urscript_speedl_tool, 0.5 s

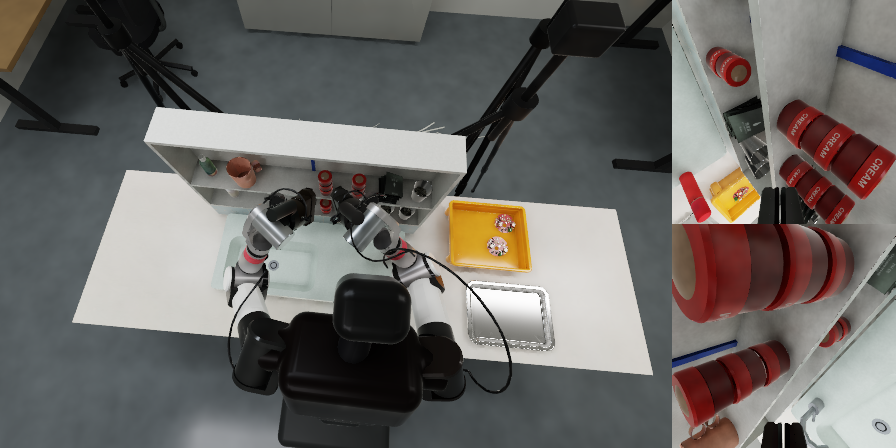R 20 921 397, -27 75 60, 31 66 -69, 0. L -74 931 397, 25 74 63, 7 -66 75, 0. Camera 1331, 1 95 32, 100 -1 0

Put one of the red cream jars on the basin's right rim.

speedl(in_tool([0.020, -0.052, 0.007, 0.04, 0.00, 0.07]), a=5) # right
rq_move(255) # right
speedl(in_tool([-0.002, 0.074, -0.003, -0.06, 0.00, -0.15]), a=5) # left
rq_move(255) # left
